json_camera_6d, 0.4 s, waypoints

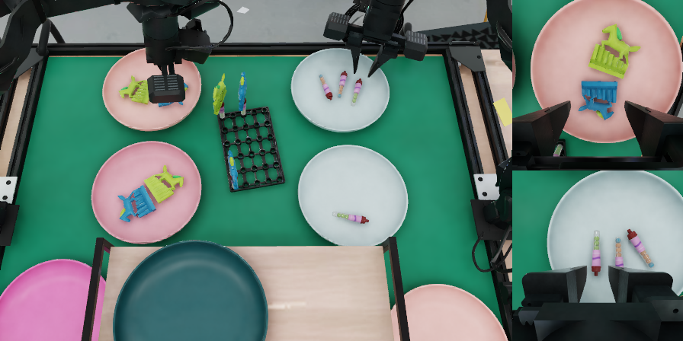R 212 -199 840, -13 69 71, -96 -28 10, 24. L -180 -174 825, -15 43 89, -18 -90 40, 67. Camera 749, 0 -39 -92
{"right": {"position": [0.212, -0.199, 0.840], "rotation": [-0.265, 0.667, -0.696, -0.956, -0.276, 0.099], "gripper": 0.024}, "left": {"position": [-0.180, -0.174, 0.825], "rotation": [-0.973, 0.100, -0.208, -0.179, -0.897, 0.405], "gripper": 0.067}}

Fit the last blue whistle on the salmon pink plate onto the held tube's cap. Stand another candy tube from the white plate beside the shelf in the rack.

{"right": {"position": [0.209, -0.171, 0.868], "rotation": [-0.286, 0.653, -0.701, -0.950, -0.287, 0.120], "gripper": 0.024}, "left": {"position": [-0.187, -0.157, 0.860], "rotation": [-0.970, 0.103, -0.220, -0.186, -0.899, 0.398], "gripper": 0.068}}
